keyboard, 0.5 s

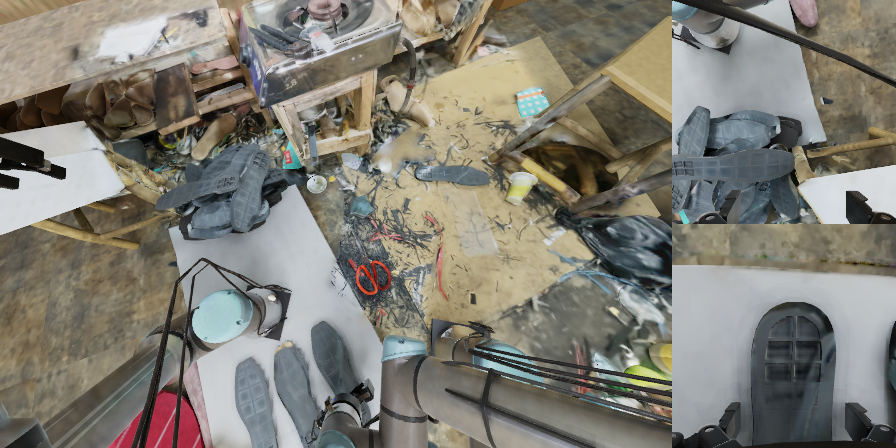R -37 721 -221, 1 100 0, -87 1 -50, 88. L -582 298 223, -3 98 17, -98 0 -17, 88. Camera 802, -9 93 36, 100 9 0

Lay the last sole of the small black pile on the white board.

R> r47 x1
